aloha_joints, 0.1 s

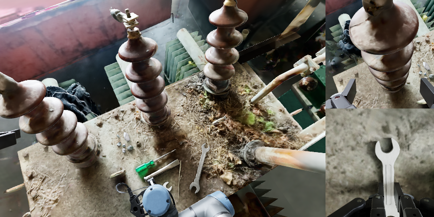R joints 115 -97 149 -143 -89 -92, 206 -35 16, 0 0 -100, 90 44 0, 17. L joints 73 -126 111 -102 -80 -16, 374 345 433, 49 2 -87, 1 -100 -2, 87. Camera 250 -44 857, 39 -3 -92, -4 -100 2
[1.275, -2.201, 1.934, -1.788, -1.402, -0.274, 1.00, 2.003, -1.689, 2.607, -2.487, -1.562, -1.614, 0.19]

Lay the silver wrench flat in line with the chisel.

[1.275, -2.201, 1.934, -1.788, -1.402, -0.274, 1.00, 2.002, -1.729, 2.593, -2.433, -1.562, -1.615, 0.00]
